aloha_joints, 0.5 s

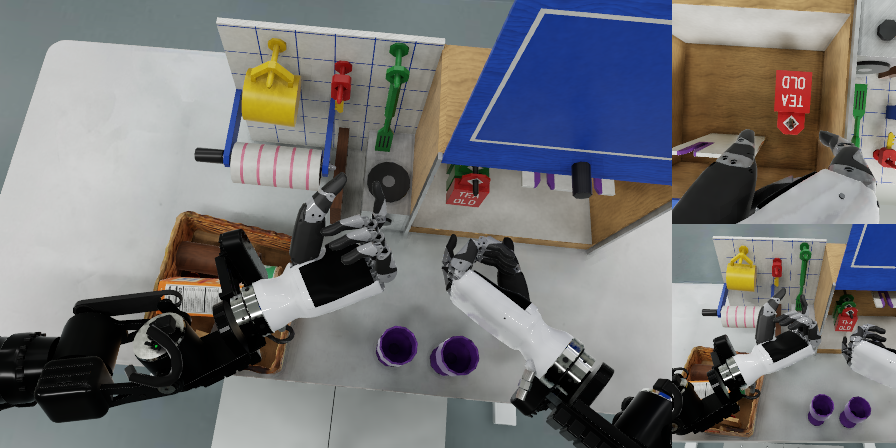R joints 0 -39 71 124 142 -17 19, 380 -159 163, 92 -1 -38, -2 100 -6, 54, tips -3 131 205, 0 187 210, -20 118 166, -41 124 160, -62 131 156. L joints -40 31 -21 -118 -83 -16 -12, 385 0 281, 84 -16 51, 8 -91 -42, 31, tips 13 118 202, 14 169 216, 27 115 170, 49 119 164, 70 124 158. Camera 176 0 757, 32 3 -95, 13 -99 1
[-0.695, 0.540, -0.373, -2.056, -1.455, -0.271, -0.217, 0.32, 0.013, 0.118, 0.202, 0.014, 0.169, 0.216, 0.027, 0.115, 0.170, 0.049, 0.119, 0.164, 0.070, 0.124, 0.158, -0.001, -0.680, 1.238, 2.161, 2.486, -0.305, 0.336, 0.60, -0.003, 0.131, 0.205, 0.000, 0.187, 0.210, -0.020, 0.118, 0.166, -0.041, 0.124, 0.160, -0.062, 0.131, 0.156]

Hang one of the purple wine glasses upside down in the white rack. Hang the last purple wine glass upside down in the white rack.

[-0.732, 0.631, -0.327, -2.016, -1.294, -0.248, -0.097, 0.37, 0.013, 0.118, 0.202, 0.014, 0.168, 0.216, 0.027, 0.115, 0.170, 0.049, 0.119, 0.164, 0.070, 0.124, 0.158, -0.496, -0.755, 1.394, 2.295, 2.239, -0.441, -0.013, 0.69, -0.003, 0.130, 0.205, 0.000, 0.188, 0.209, -0.019, 0.118, 0.166, -0.041, 0.124, 0.160, -0.062, 0.131, 0.156]
